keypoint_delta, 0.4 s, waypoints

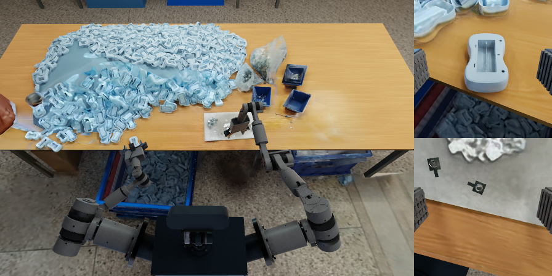R 165 1277 789, -5 99 14, 95 0 31, 81. L -432 1248 710, -32 54 78, 93 1 37, 81. Camera 1306, 0 86 52, 100 0 0

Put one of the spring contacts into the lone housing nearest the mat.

R492498505500500500500501499 L500500500
